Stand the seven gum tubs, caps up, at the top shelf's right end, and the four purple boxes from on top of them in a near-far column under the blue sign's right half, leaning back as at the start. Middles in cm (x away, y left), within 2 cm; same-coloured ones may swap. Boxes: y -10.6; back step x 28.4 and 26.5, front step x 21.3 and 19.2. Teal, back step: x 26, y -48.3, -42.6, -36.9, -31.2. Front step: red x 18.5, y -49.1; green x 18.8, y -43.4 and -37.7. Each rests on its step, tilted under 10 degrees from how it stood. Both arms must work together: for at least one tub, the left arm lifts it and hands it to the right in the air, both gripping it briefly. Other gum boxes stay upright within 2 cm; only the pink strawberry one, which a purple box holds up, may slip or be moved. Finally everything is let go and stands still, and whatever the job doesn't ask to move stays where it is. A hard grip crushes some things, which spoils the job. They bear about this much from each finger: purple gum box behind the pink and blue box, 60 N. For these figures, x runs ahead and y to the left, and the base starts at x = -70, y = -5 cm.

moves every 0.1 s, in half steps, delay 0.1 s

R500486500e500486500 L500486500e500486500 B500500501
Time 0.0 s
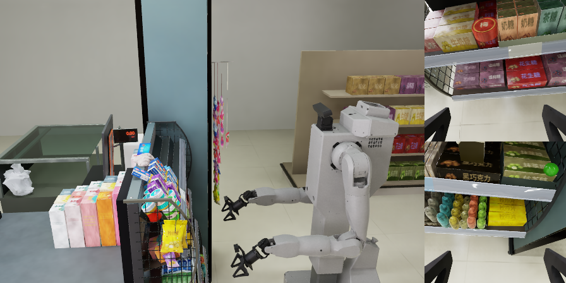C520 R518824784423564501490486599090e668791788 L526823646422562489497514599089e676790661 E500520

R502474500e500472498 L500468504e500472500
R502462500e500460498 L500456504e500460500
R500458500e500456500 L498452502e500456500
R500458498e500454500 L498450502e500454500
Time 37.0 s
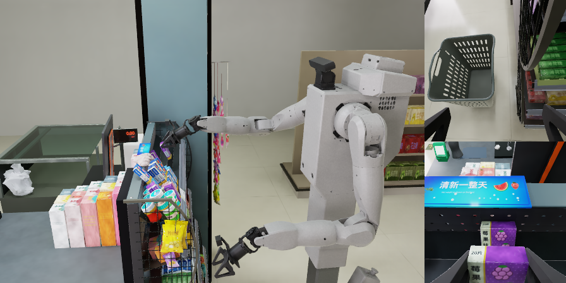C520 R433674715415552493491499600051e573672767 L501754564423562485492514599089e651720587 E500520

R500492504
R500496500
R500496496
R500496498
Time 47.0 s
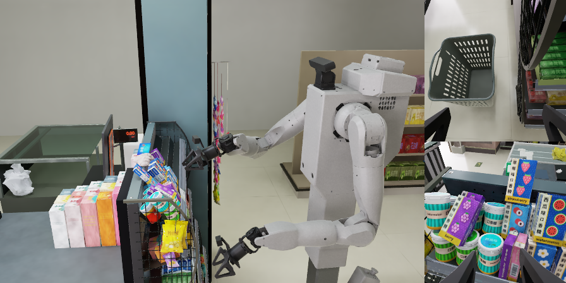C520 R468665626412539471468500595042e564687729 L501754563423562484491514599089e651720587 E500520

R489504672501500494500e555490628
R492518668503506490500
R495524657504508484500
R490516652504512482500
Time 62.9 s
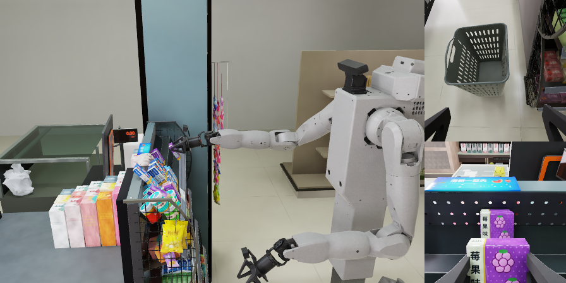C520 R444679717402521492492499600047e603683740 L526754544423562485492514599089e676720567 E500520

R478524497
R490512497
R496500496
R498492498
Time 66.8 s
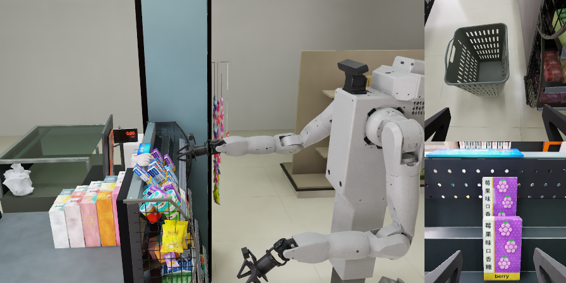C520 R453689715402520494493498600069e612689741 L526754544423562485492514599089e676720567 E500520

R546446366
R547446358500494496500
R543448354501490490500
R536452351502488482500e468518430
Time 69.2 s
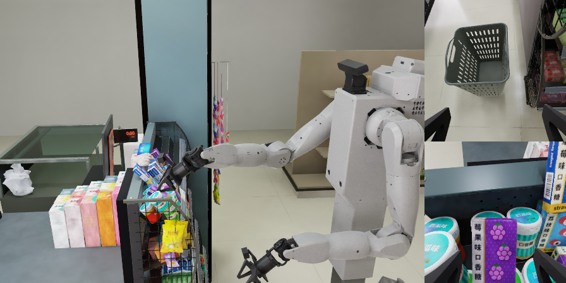C520 R445676598424564511508494599069e577664647 L526754543423562485492514599089e676720567 E500520

R498498504
R498498504
R498496504
R498498504
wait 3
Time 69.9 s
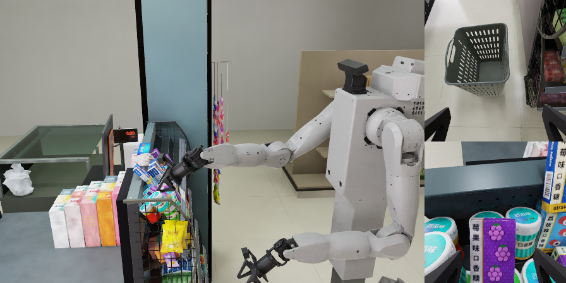C520 R445676598424564511509494599069e577664647 L526754543423562485492514599089e676720567 E500520

hold
R494500497502502500495
R487506494502504500495
R479508491504504500500
R475504487
R477502487504502500500
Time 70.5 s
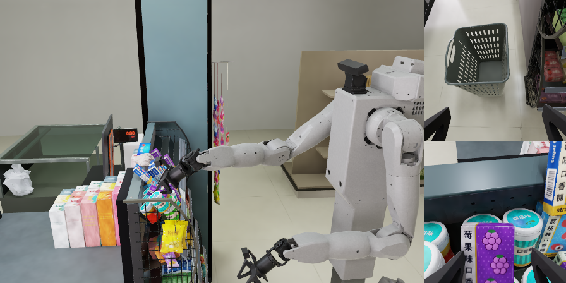C520 R441680599425564514511492599064e575660646 L526754543423562485492514599089e676720567 E500520

R478504495
R482506500e488466497
R484506498e490474501
R491504495496498502478
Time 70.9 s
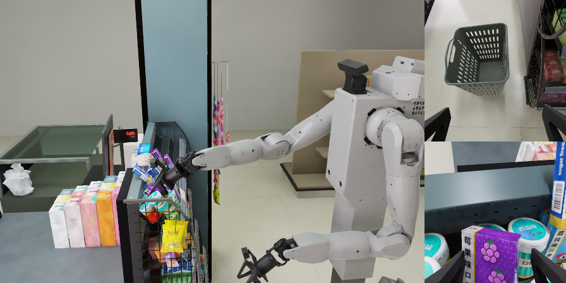C520 R438680599425563517513488598063e573652643 L526754544423562485492514599089e676720567 E500520

R495504495496498502478
R502506504500502500490
R503508508
R503508506
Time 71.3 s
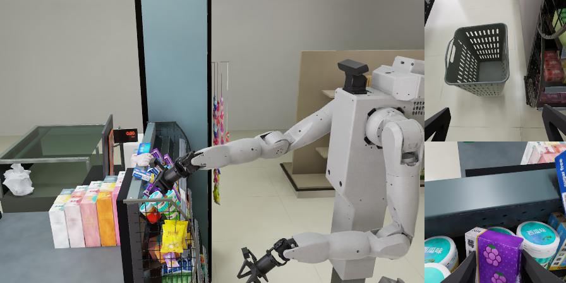C520 R437680597424563514511492599041e572651643 L526754543423562485492514599089e676720567 E500520

R501506506
R501506506
R502506504
R502504504
R502504502
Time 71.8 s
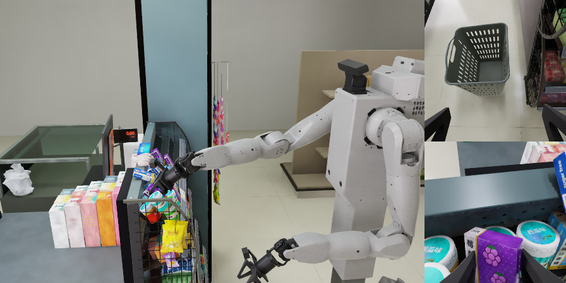C520 R437680597424563514512492599042e572651643 L526754543423562485492514599089e676720567 E500520

R504494502500498500500
R506484503500496502500
R505470507497494506500
R507458511497492508500
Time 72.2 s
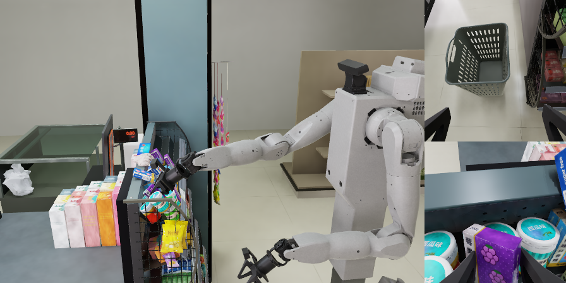C520 R438680597424563513510491599042e573654645 L527754543423562484491514599089e676720567 E500520

R514448514494488513500e499552570
R520442515492482517500e502560585
R530440520491478521500
R500500500500500500500
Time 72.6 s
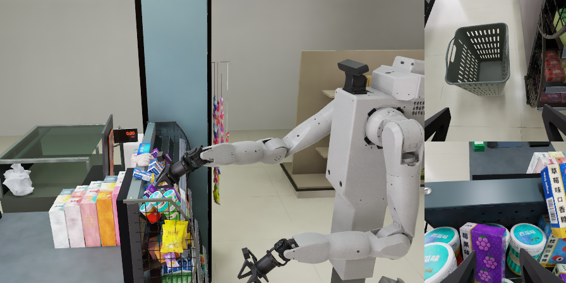C520 R442673599418557504501494600042e573664655 L527754543423562484491514599089e676720567 E500520

R500500500500500500500
R505484478
R507458471495492507500
R500472486498496504500
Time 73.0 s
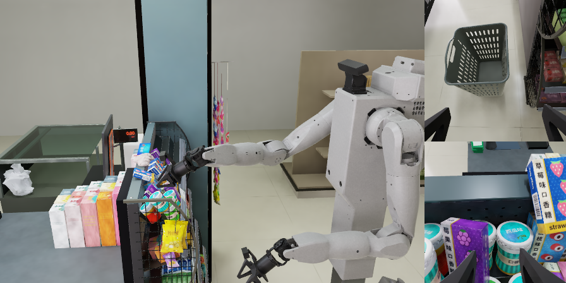C520 R443675603418557505501493600042e574668660 L526754544423562485492514599089e676720567 E500520

R499478488
R500478486
R508472487
R515470492
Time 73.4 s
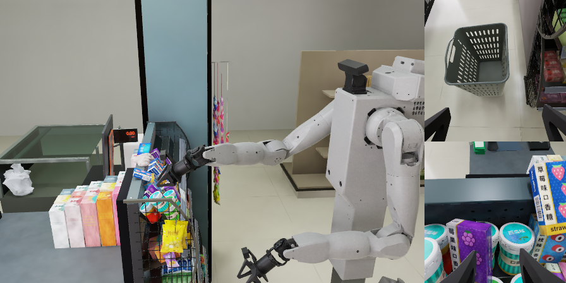C520 R443674602418557504500493600042e575668660 L526754544423562485492514599089e676720567 E500520

R535462496
R551460498
R566470490496492502517
R573480478496486502517
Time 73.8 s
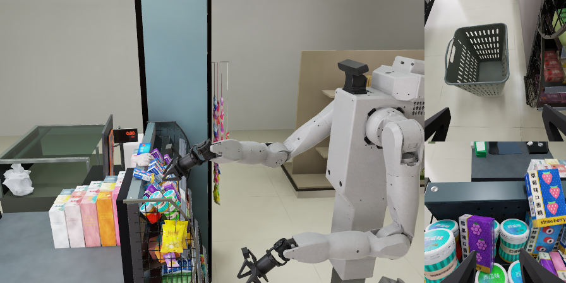C520 R451666601417555503499494600045e577672662 L526754544423562485492514599089e676720567 E500520

R583494465496480504509
R588500456495476505500
R599506445493468505500
R610508436493464505500
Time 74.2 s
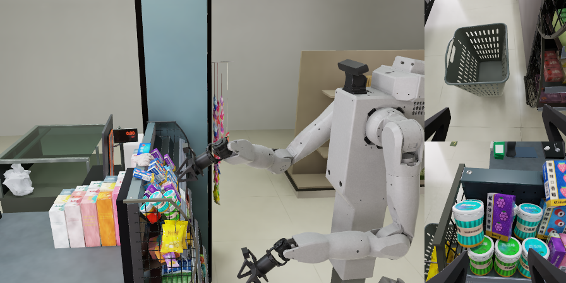C520 R467664593416553489485496599058e583682666 L526754544423562485492514599089e676720567 E500520

R601504445493470505500
R590502454496474504500
R571500464496478504500
R558498471496482504500
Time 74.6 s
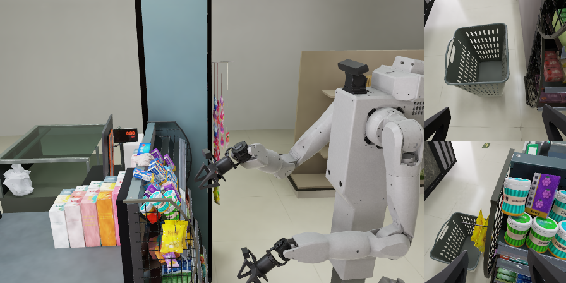C520 R484666583418550472466499594058e589690672 L526754544423562485492514599089e676720567 E500520

R536496482498488502500
R523494489498492502500e491492525
R511494493e489490521
R502490502
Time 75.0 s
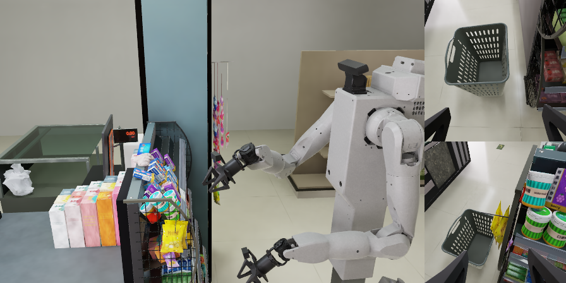C520 R494668577422549462456500590058e591692676 L526754544423562485492514599089e676720567 E500520

R495484507
R498486502
R498488502
R498488502
R500490500
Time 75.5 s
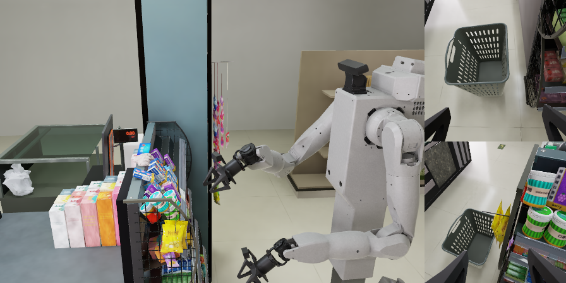C520 R494667577422549462456500590058e590692677 L526754544423562485492514599089e676720567 E500520

R500492500
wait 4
B503498500
B507494500
B510491500
B513488500
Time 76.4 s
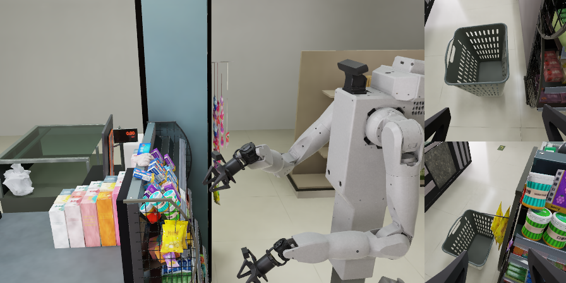C520 R494667578421549462456500590058e589691678 L526754544423562485492514599089e675720568 E500520

B514486500
B515486500
B515486500
B515486500
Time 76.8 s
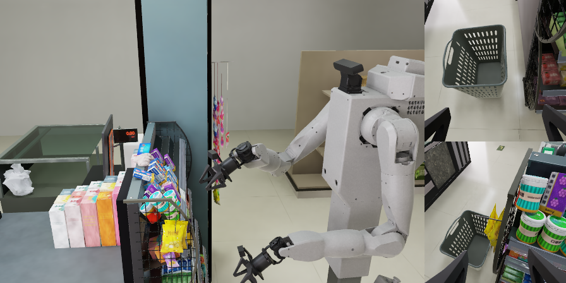C520 R490667581421549462456500590058e586691680 L522754547423562485492514599089e671720570 E500520

B515486500
B514486500
B514486500
B514486500
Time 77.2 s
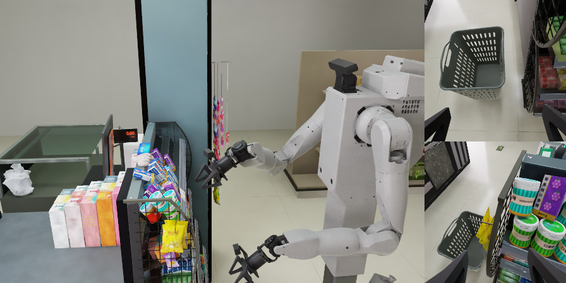C520 R486667584421549462456500590058e581691684 L518754550423562485492514599089e667720573 E500520

B514486500
B515486500
B515486500
B515486500
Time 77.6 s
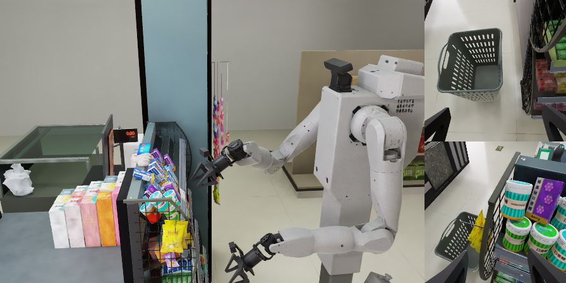C520 R482667587421549462456500590058e577691687 L514754553423562485492514599089e663720576 E500520

B515486500
B515486500
B515486500
B514485500
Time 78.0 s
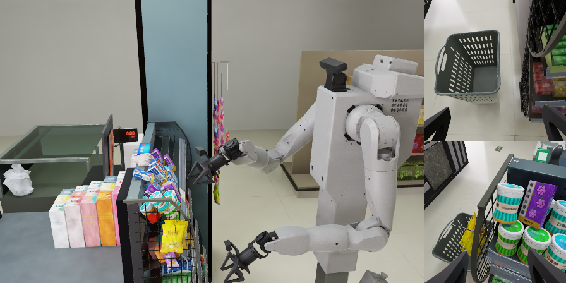C520 R477667590421549462456500590058e573691690 L510754556423562485492514599089e659720580 E500520

B514485500
B514485500
B515486500
B515486500
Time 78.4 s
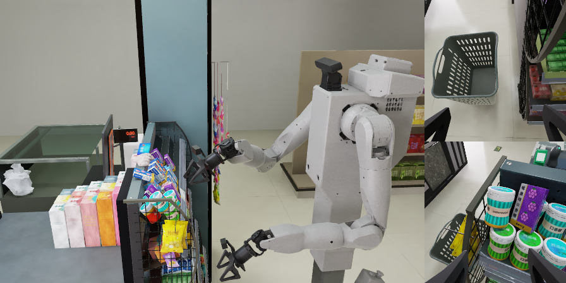C520 R474667593421549462456500590058e569691693 L506754559423562485492514599089e655720583 E500520

B515486500
B515486500
B511489500
B507493500
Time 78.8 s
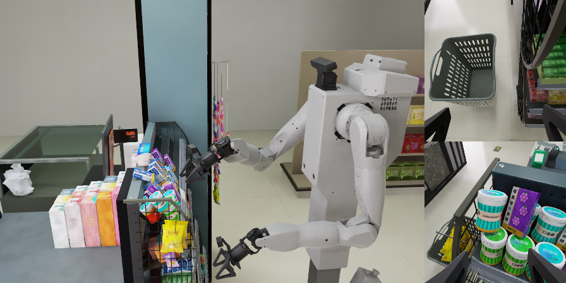C520 R469667596421549462456500590058e565691696 L502754562423562485492514599089e651720586 E500520

B504496500
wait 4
R496502498498500498500
R491506495495498493500
R482516486489496487500
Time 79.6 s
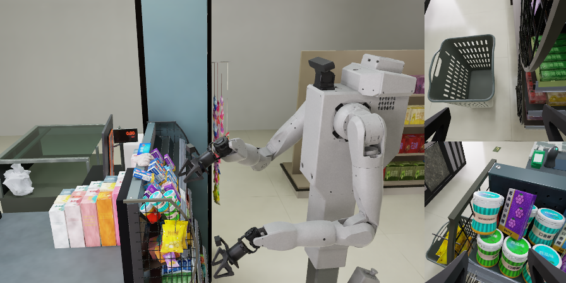C520 R468667597422549461456501590058e564691697 L500754563423562485492514599089e650720587 E500520

R472526481484496482500e482478500
R467532472480494478500e476472499
R461530473480492478500
R452534482488498482500
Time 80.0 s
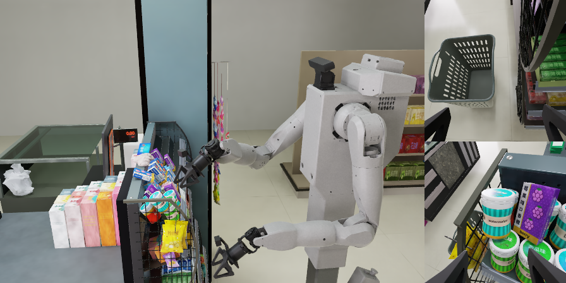C520 R463672592431553451453518586058e561688696 L500754563423562485492514599089e650720587 E500520

R457534475493498489500
R474522467496496496500e472466497
R483514472e473468505
R487500492
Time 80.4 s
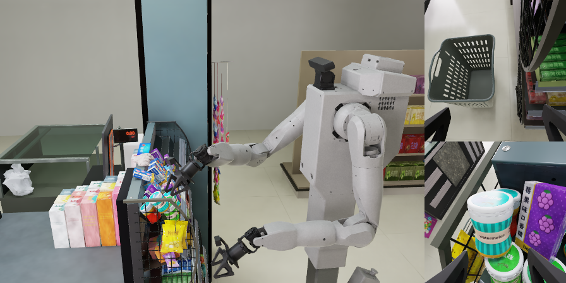C520 R455679589435556449454525585058e558685694 L500754563423562485492514599089e650720587 E500520

R485494508
R495500509
R500502504
R500502502
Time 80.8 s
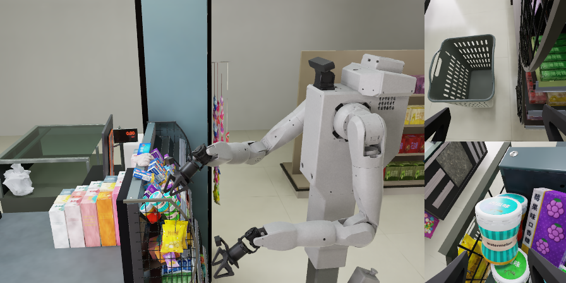C520 R454678586435555447453526584058e555682694 L500754563423562485492514599089e650720587 E500520

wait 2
R496508496
R491512491
R480518484
R475522475
R473514471e480468484
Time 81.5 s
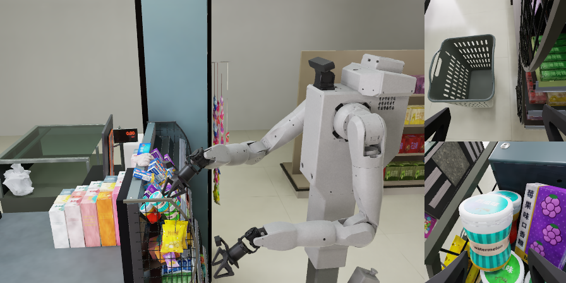C520 R451683586435556449454525585058e555681693 L500754563423562485492514599089e650720587 E500520

R477508471e480468486
R476504485
R477500491
R489498493500502500484
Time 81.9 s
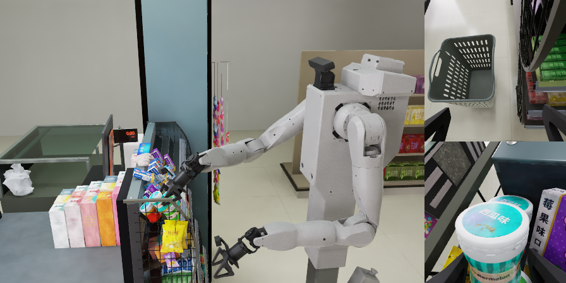C520 R447687582436556448454526585058e552677691 L500754563423562485492514599089e650720587 E500520

R497496494500500500484
R501494494500500500490
R500494496500500500491
R500486504500500500491e488486513
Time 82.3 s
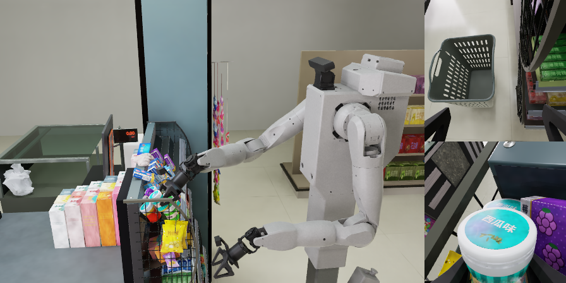C520 R446687582435556448454526585052e552676690 L500754563423562485492514599089e650720587 E500520

R497478512e487484521
R511472527500498504490
R525472541499500506490
R557472549497500508490
